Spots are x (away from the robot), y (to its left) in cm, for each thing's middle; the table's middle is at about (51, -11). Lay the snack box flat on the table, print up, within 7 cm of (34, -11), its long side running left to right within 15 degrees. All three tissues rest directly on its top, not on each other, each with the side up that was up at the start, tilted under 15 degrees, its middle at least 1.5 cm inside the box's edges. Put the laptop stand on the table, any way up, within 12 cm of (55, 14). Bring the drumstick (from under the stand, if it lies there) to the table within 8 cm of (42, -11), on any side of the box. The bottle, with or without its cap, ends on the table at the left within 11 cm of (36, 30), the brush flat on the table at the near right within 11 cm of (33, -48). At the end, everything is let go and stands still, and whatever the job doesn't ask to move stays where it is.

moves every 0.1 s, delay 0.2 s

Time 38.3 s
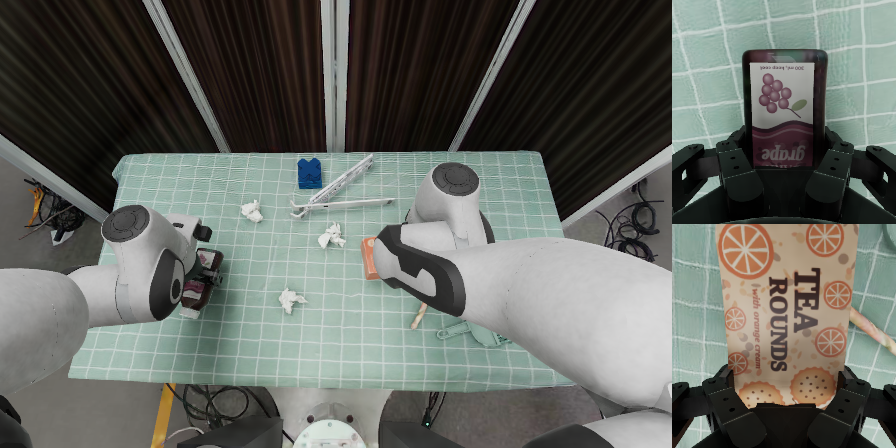C566 R542703317500600499510499401076e555563232 L423710306500600500598500481059e430561231

R475497475 L492501497
R475497475501502500490 L488501495
R475497475 L487501494
R476497475 L487501494
R476497475500502500490 L487501495
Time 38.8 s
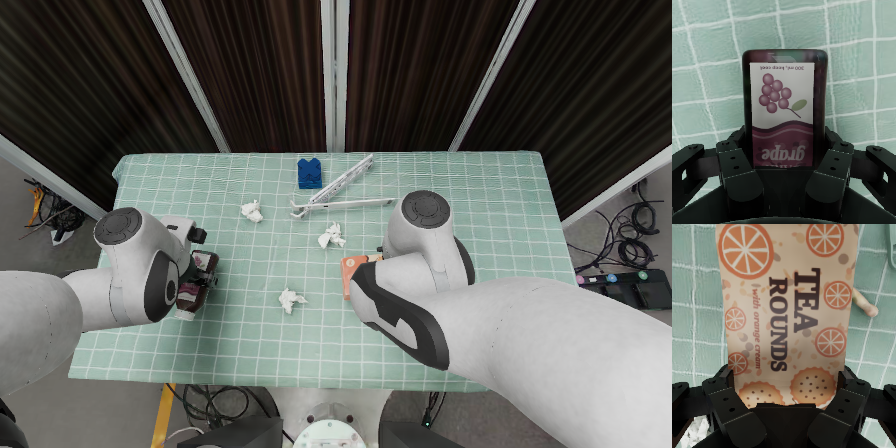C566 R530702305500600499508499400076e553560224 L419710305500600500598500481059e429561231

R475497475 L486501495
R475497475500502500490 L487502495
R475498475 L487503494
R475499475501502500490 L487503495
R475502475 L487505496
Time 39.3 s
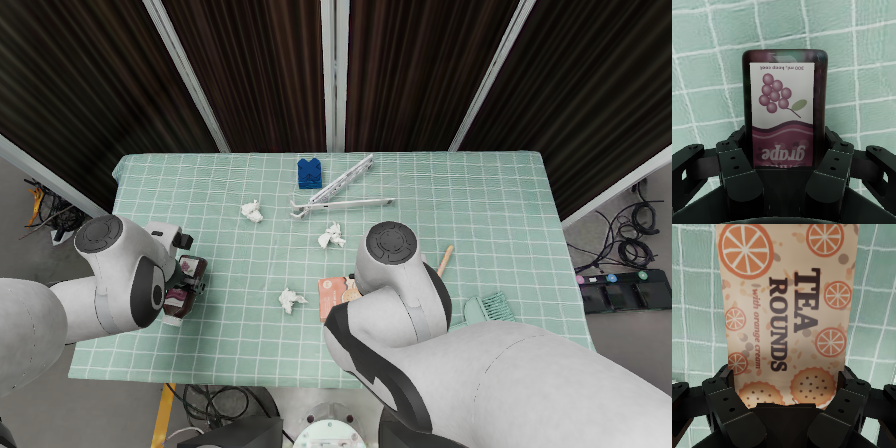C566 R517701292501600499505499400076e551558216 L412711302500600500598500481059e428561230

R475503475500502501490 L488507496
R486503486 L493506497
R493511494 L496507499
R498519498 L497507500
R495523496 L496509499
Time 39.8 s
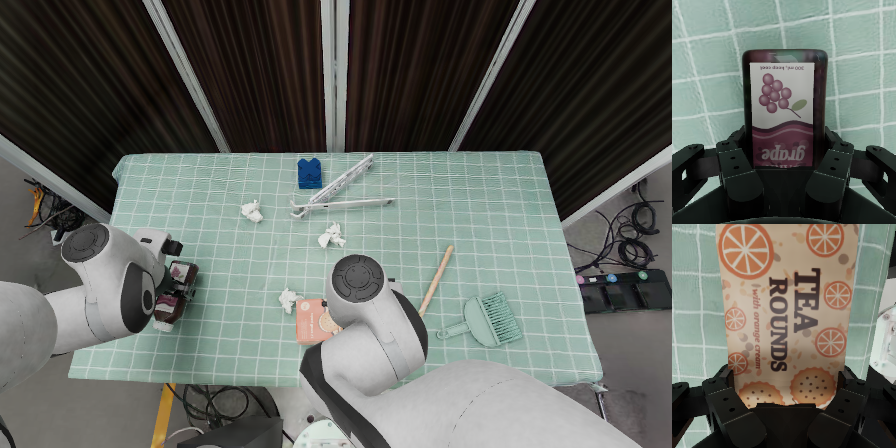C566 R508704282500600499503499400076e549558214 L407713300500600500598500481059e426562232

R495518499 L496508500
R498511502 L497506501
R499511502 L499505501
R500510502 L499505501
R499509502 L499504501
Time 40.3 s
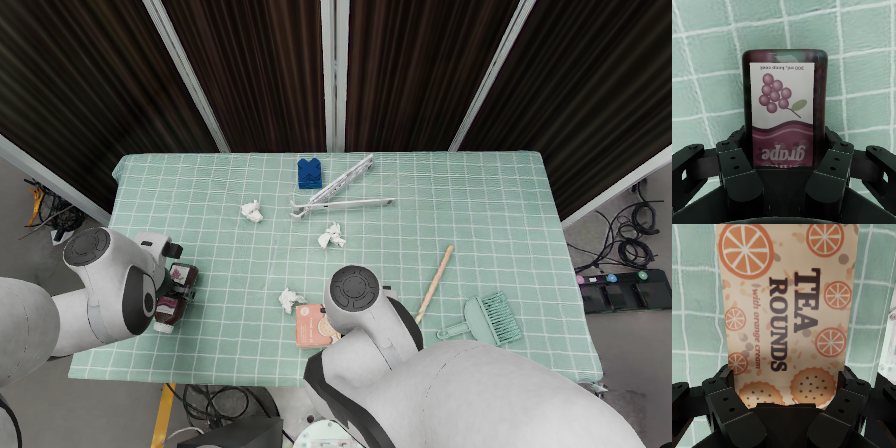C566 R507711281500600499503499400076e547560221 L406716299500600500598500481059e424563234

R499507502 L499504501
R499508502 L499504501
R499508502 L499504501
R499505502 L499503501
R499502501 L499502501
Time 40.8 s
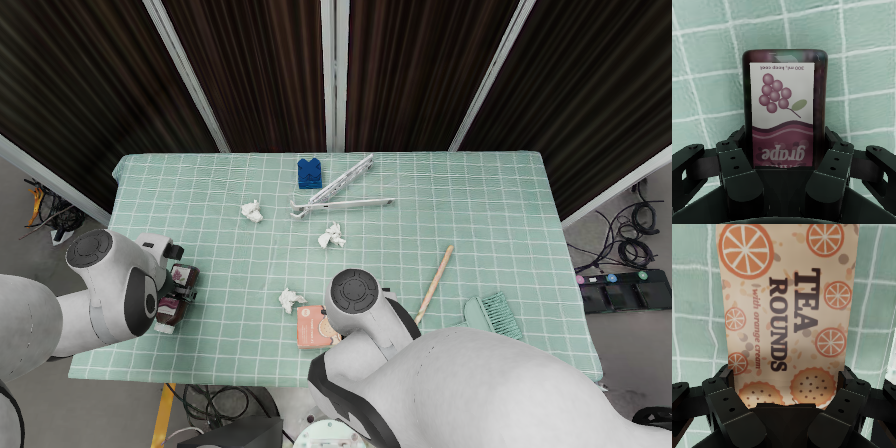C566 R507715281500600499503499400076e546562225 L406717299500600500598500481059e424563236

hold
hold
hold
hold
hold
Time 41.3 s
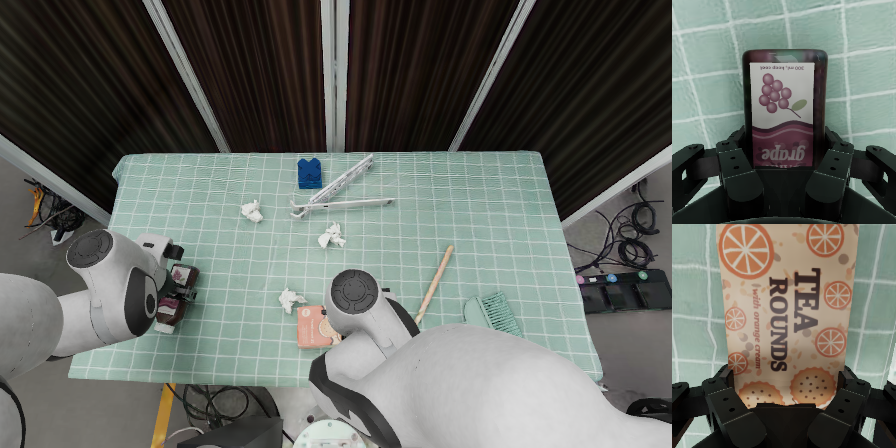C566 R507715281500600499503499400076e546562226 L406718299500600500598500481059e424564236

hold
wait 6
R499501501500500500514 L500500500500499500517
R499501501500500500509 L500500500500499500517
R499501501500500500509 L500500500500500500517
L501500499500500500512
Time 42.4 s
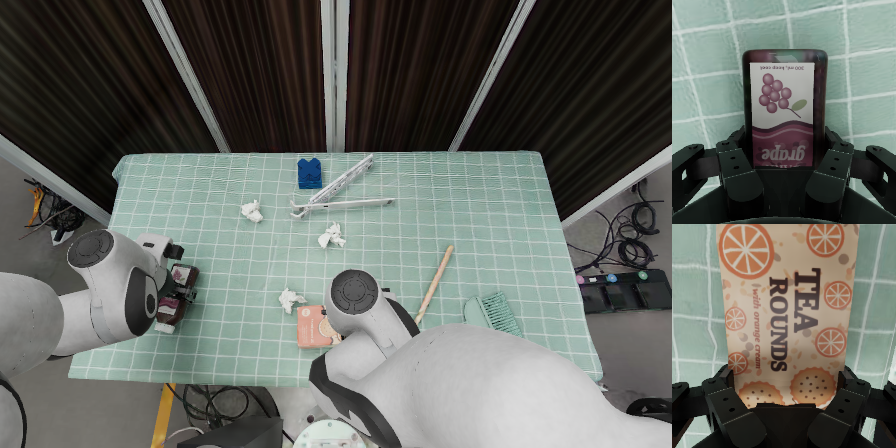C566 R507716281500600499503499400083e546562225 L406718300500600500598500482069e424563236

R500487500 L501491499
R500476500 L501482499
R499466500500501499500 L501475498
R498467499500502499500 L502476497
R487478504500507500500 L502481497
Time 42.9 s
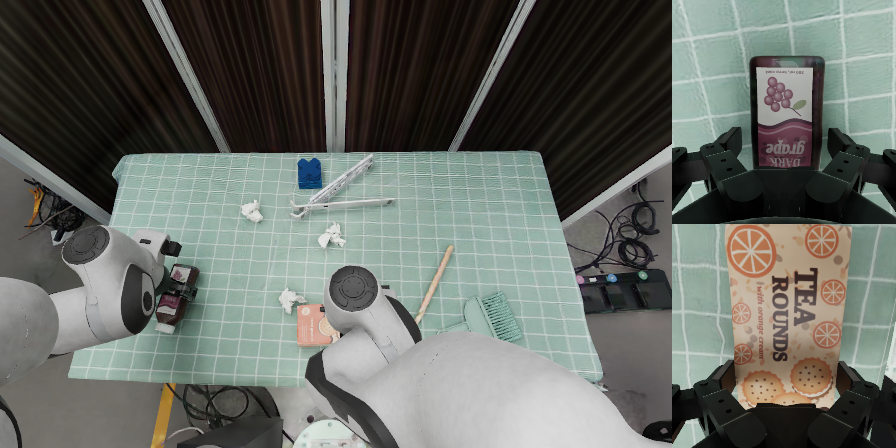C566 R506708282500600500502500400085e547560221 L406712300499600500598501482076e426562231

R477486509499512500500 L501482498
R470495512499513500500 L501483498
R471499513499514500500 L502484498
R472500512500514500500 L502488498
R472499512499514499500 L502490498
